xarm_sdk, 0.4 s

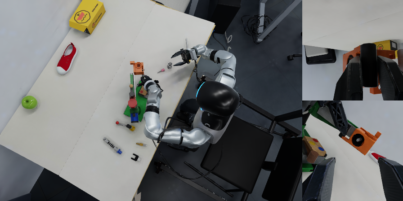R 267 -198 145, 55 83 13, 66 -52 54, 41. L 370 -43 131, 64 -45 -62, 58 81 2, 15. Camera 156 274 1159, 11 -21 -97, -88 -47 0
right.set_servo_cartesian([267.1, -197.8, 145.3, 76.9, -56.4, 157.5])
right.set_gripper_position(430)
left.set_servo_cartesian([370.4, -42.8, 130.8, 178.4, 51.5, 143.3])
left.set_gripper_position(158)

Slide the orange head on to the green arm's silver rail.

right.set_servo_cartesian([267.1, -198.0, 145.2, 76.9, -56.4, 157.4])
right.set_gripper_position(439)
left.set_servo_cartesian([371.6, -39.3, 127.8, 179.2, 50.2, 144.4])
left.set_gripper_position(0)
